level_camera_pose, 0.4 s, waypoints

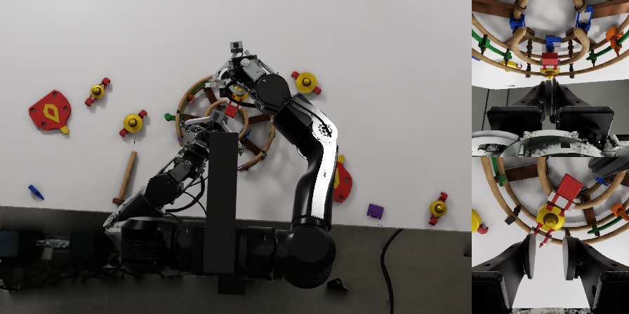R 11 1418 393, 0 99 17, -100 1 -6, 31. L -32 1435 311, 34 63 70, -90 1 43, 0. Camera 1560, 0 99 15, 100 0 0
R503855348500599517400501494031 L492859328534563570410501543000

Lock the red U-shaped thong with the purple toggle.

R503853348500599516400501494032
